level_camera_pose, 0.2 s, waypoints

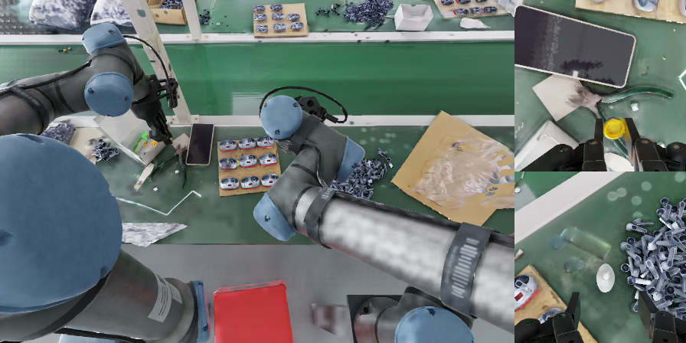R 114 647 392, 25 91 34, 81 -1 -59, 54. L -275 645 429, 13 98 -13, 21 -15 -96, 20. Camera 759, -1 90 44, 100 1 0
R528662348525591534581499441054 L431661357513598487521485404020

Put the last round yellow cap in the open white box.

L413663360514598485508484402000
